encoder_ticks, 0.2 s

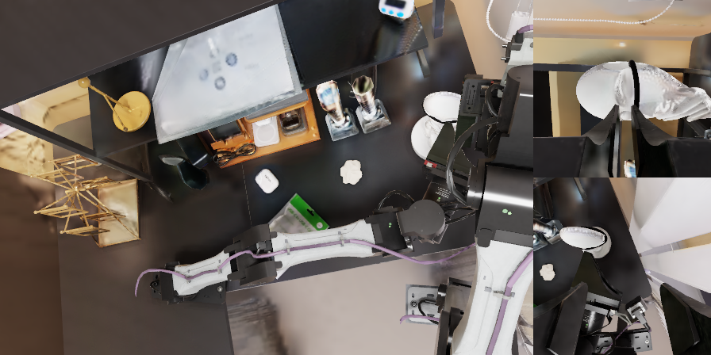R joints -10 77 115 -81 -1 -1, 270 -351 391, 72 -10 -68, -14 -99 0, 76. L joints -76 153 131 26 -52 93, 310 -287 224, 91 -41 4, 3 -3 -100, 12. Camera 20 -239 1083, 22 32 -92, 7 -95 -31
1939,2929,3362,1125,2033,2040,76,1187,3784,3534,2343,1458,3101,12

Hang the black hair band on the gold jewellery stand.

1939,2929,3362,1125,2033,2040,76,1194,3797,3546,2320,1470,3100,11
